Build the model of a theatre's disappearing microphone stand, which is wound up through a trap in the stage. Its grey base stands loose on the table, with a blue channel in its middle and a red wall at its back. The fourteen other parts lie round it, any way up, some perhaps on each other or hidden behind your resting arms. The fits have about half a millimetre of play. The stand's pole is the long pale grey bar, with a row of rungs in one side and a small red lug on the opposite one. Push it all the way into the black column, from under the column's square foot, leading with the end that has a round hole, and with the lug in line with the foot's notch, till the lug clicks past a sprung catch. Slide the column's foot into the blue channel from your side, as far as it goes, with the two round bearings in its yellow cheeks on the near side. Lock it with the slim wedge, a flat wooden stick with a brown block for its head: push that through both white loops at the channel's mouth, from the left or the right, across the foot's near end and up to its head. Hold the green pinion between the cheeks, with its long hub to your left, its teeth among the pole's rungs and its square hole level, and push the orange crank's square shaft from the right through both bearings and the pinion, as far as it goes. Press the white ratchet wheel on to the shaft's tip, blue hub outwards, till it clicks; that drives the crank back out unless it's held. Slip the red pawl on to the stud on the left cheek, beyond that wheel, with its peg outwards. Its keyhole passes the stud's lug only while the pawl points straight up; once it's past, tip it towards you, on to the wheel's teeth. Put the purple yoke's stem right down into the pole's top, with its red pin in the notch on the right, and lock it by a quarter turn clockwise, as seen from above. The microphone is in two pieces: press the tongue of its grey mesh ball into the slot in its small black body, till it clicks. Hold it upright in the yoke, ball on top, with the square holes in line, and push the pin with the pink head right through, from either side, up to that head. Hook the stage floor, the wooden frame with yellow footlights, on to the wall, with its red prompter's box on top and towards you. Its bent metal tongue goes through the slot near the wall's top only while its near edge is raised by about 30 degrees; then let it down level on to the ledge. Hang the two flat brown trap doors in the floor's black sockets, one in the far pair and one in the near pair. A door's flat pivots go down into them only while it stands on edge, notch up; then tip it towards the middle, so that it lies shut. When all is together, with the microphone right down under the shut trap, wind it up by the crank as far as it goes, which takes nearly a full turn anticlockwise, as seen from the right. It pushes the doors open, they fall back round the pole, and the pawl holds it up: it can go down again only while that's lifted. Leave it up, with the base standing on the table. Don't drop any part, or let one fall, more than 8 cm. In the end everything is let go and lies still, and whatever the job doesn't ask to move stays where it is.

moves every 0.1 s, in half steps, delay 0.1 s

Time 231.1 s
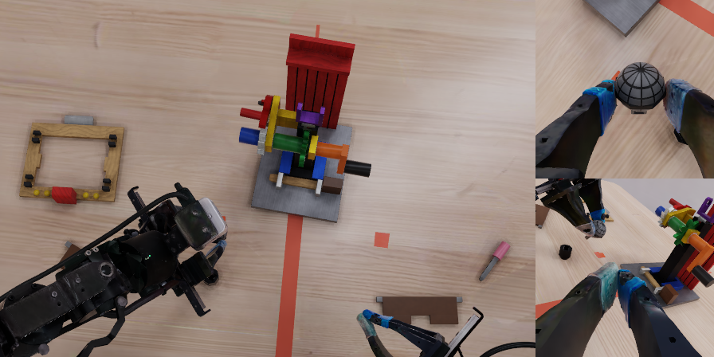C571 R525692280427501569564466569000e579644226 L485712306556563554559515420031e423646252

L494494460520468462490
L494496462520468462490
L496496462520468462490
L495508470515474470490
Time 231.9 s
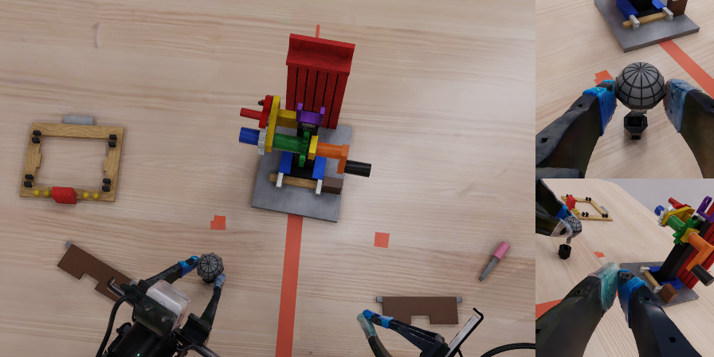C571 R525692280428501569564466569000e579645225 L484713297552527581584502446031e430654238

hold
L500496502
L500496502
L500496502
hold
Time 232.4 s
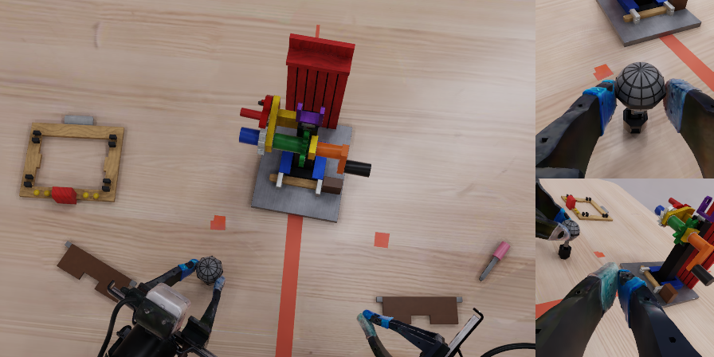C571 R525692280427501569564466569000e579645225 L484714297552527581584502446031e431654238

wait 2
L496502500502500502490
L496506500506498503490
L496506500
hold
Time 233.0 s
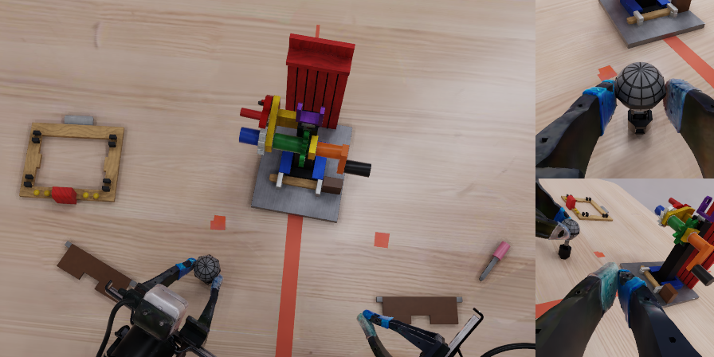C571 R525692280427501569564466569000e579645225 L484714297551525582585504447031e432655238

hold
hold
L500504500
L502508500
L502510500498500502490
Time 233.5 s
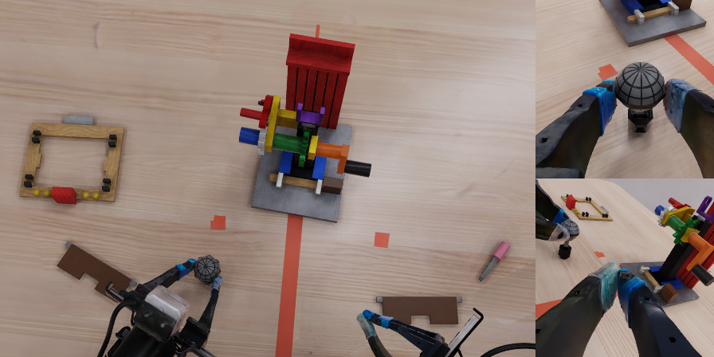C571 R525692280427501569564466569000e579645225 L483715297550525583585505447031e433655238

L502510500
L502510500
L502512498
L502510496
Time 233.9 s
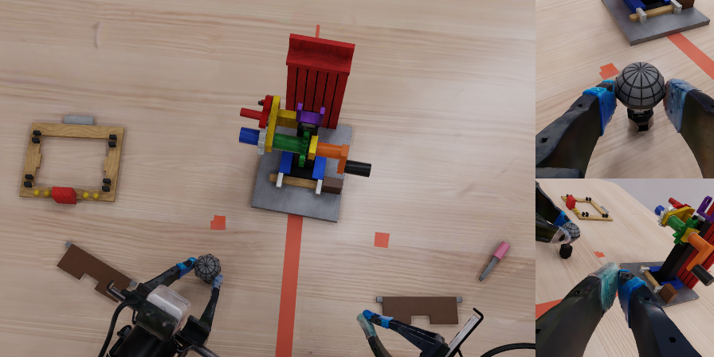C571 R525692280427501569564466569000e579645225 L483716297550524583585505447031e434656238

L502508496
L502508496
L502508496
L502508496
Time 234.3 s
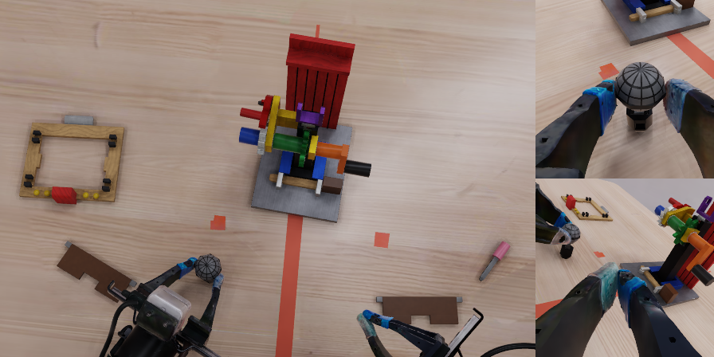C571 R525692280427501569564466569000e579645225 L484716298550524583585505447031e434656238

L502506496
L500506496
L500504496
hold
